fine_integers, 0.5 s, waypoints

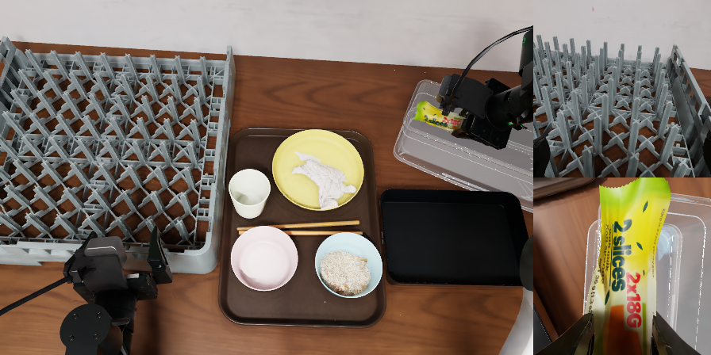R 498 -273 156, 32 25 -91, 92 -33 23, 31. L 241 278 176, 98 12 -15, 13 -99 7, 91. Camera 15 54 846, 46 2 -89, 7 -100 1
49842,-27311,15564,-24660,-18075,-6537,3147,24077,27750,17647,-23501,-2314,-20243,9100

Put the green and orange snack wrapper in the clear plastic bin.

50355,-40917,17019,-25472,-18510,-7849,0,24079,27751,17666,-23492,-2309,-20249,9100
